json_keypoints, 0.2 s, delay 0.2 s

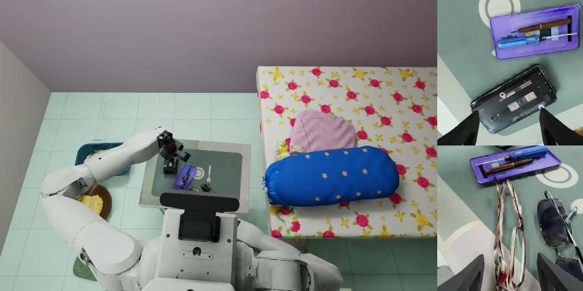R 291 25 17, 59 62 -53, 73 -69 0, 51. L 492 192 141, -5 -13 -99, -87 49 -2, 56. Camera 34 -45 1362, 40 2 -92, 7 -100 1
{"right": {"points": [221.1, -49.0, 80.2, 265.9, 49.2, 17.0, 317.1, 0.8, 17.3]}, "left": {"points": [498.6, 207.8, 259.3, 459.2, 210.9, 139.8, 525.2, 173.3, 141.2]}}

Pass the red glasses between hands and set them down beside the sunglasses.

{"right": {"points": [213.8, -56.7, 88.2, 258.4, 41.5, 24.9, 309.7, -7.1, 25.1]}, "left": {"points": [498.6, 207.8, 259.3, 459.0, 211.0, 139.8, 525.4, 173.2, 141.2]}}
